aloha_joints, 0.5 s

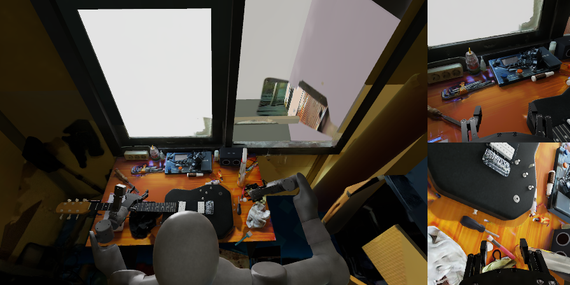R joints 36 62 -26 -89 11 -17 79, 454 -250 160, 21 63 -74, 80 32 50, 48. L joints 3 13 -30 -125 -1 50 -49, 463 315 210, 92 -29 -28, -30 -95 1, 70. Camera -115 -46 1165, 69 -2 -73, -3 -100 0
[0.053, 0.223, -0.516, -2.178, -0.015, 0.868, -0.863, 1.00, 0.622, 1.081, -0.456, -1.553, 0.186, -0.296, 1.381, 0.69]

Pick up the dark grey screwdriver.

[0.053, 0.223, -0.516, -2.178, -0.015, 0.868, -0.863, 1.00, 1.435, 0.984, -1.454, -1.434, 0.169, -0.629, 1.390, 0.55]
